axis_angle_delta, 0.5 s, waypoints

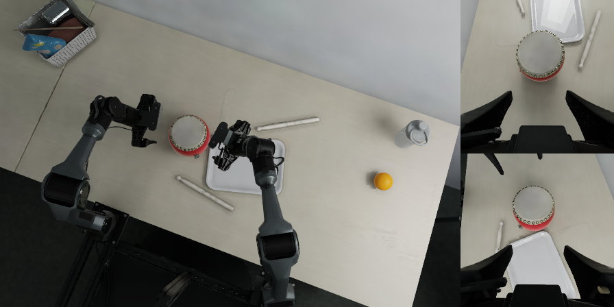R 369 19 149, 7 51 -86, 99 -13 0, 100. L 348 247 142, 19 -40 -90, -97 -22 -11, 100. Camera 120 -106 1387, 18 8 -98, 37 -93 0

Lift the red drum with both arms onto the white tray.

right position: 0.3 2.8 -1.6; rotation: 0.14 0.13 0.98 6.2
left position: 1.1 -0.7 -1.3; rotation: -0.49 0.28 -0.82 6.1
